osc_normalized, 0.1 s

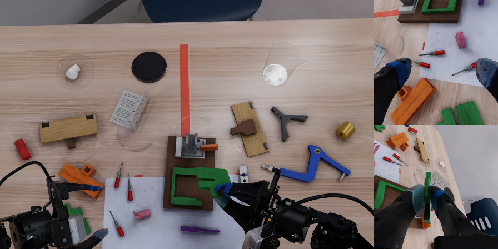R 235 -55 150, 43 89 -16, 65 -18 74, 6. L 220 159 85, 32 -78 -54, -93 -15 -34, 73. Camera 125 2 814, 33 -1 -94, -3 -100 0

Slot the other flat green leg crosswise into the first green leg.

[0.000, 0.000, 0.000, 0.000, 0.000, 0.000, 1.00, -0.031, 0.084, -0.020, -0.002, 0.058, 0.052, -0.58]
